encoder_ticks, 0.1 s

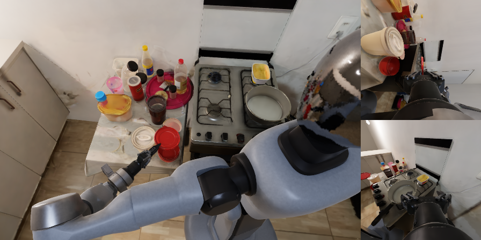R joints -142 47 111 122 54 -32 -49, 303 -458 383, 75 31 -59, 39 -92 1, 102. L joints 77 5 29 -94 -126 15 70, 308 294 245, 50 -86 -12, 0 -14 99, 7. Camera -106 342 1113, 49 -18 -85, -33 -94 0
430,2584,3308,3433,2657,1688,1491,102,2919,2100,2372,974,617,2215,2846,7

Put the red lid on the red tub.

430,2584,3308,3433,2657,1688,1491,102,2917,2082,2371,991,627,2219,2844,0
